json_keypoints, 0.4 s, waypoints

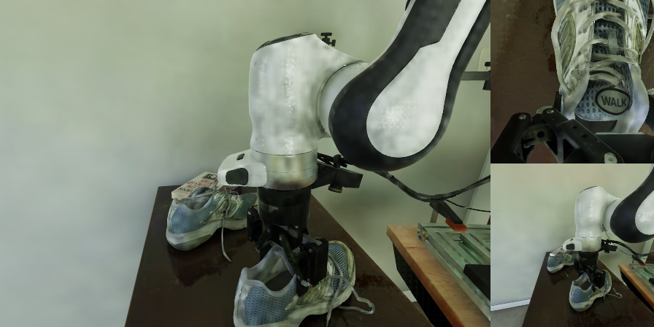R 432 15 70, -3 -1 -100, -66 75 1, 77. Camera 468 382 393, 6 -94 -34, -100 -6 0
{"arm": {"points": [435.7, 16.3, 190.0, 464.0, -21.7, 69.5, 399.8, 51.0, 70.6]}}

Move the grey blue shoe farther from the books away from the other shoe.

{"arm": {"points": [433.7, 19.5, 187.0, 452.3, -2.2, 67.0, 413.9, 40.4, 67.0]}}
